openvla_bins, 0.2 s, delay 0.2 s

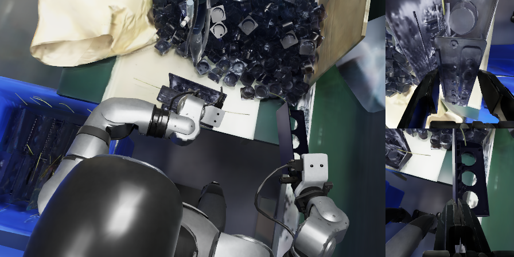R 244 88 606, -2 -49 87, 100 -3 1, 2. L -10 -69 712, -4 -16 99, -38 92 13, 51. Camera 757, -1 -23 -97

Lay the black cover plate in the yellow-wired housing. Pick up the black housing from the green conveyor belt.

128 128 128 128 128 128 0 131 129 129 128 128 129 114
